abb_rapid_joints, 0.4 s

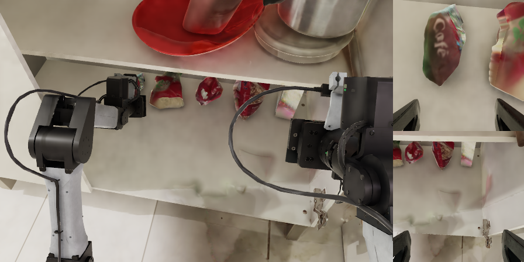R joints 10 65 101 -81 5 5, 239 -201 600, 72 5 -70, 6 -100 0, 81. L joints 5 127 72 15 -1 -2, 555 281 233, 77 9 -63, 13 -99 2, 66. Camera -93 -54 1031, 58 11 -81, 18 -98 0
T_ROB_R: MoveAbsJ [10.4,64.5,100.7,-80.6,4.8,4.5], vmax, fine, tool0;
T_ROB_R: g_MoveTo 81.4;
T_ROB_L: MoveAbsJ [5.0,126.6,72.3,15.1,-1.2,-2.2], vmax, fine, tool0;
T_ROB_L: g_MoveTo 65.9;

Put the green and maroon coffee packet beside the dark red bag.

T_ROB_R: g_MoveTo 81.9;
T_ROB_L: MoveAbsJ [2.2,112.1,54.6,25.4,1.7,0.5], vmax, fine, tool0;
T_ROB_L: g_MoveTo 65.7;
